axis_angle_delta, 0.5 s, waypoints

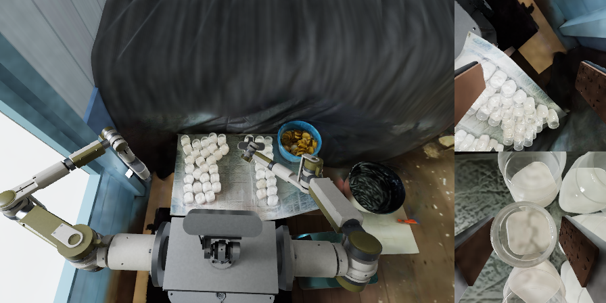R 665 -139 70, 43 0 -90, -1 -100 -1, 58. L 369 410 319, -2 1 -100, 64 77 0, 84. Camera -33 0 1461, 43 0 -90, 3 -100 2

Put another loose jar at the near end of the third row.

right position: -0.1 0.0 2.1; rotation: 0.34 0.20 0.92 0.1; gripper: 5.5
left position: 0.0 0.0 0.0; gripper: 8.3
